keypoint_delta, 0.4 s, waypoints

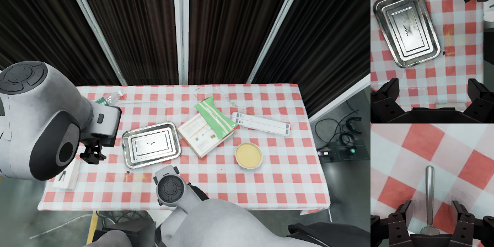R -39 861 42, 0 100 0, 89 0 45, 49. L -236 565 175, 0 100 1, -9 1 -100, 85. Camera 884, 0 92 38, 100 0 0

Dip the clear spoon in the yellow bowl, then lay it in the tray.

R495501505504501502496501498
